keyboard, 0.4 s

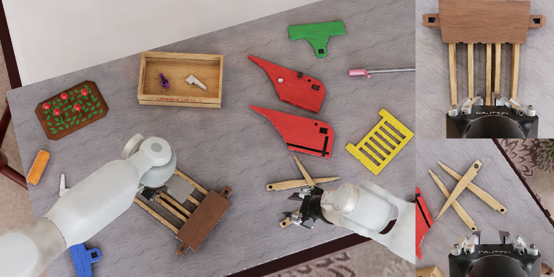R 190 1292 277, -36 91 21, -37 7 -93, 37. L -119 1359 328, -3 100 2, -61 -1 -79, 16. Camera 1458, 0 95 33, 100 0 0

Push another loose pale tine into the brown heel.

R> d36 f2 w3 k4 e15 l2 L> x1
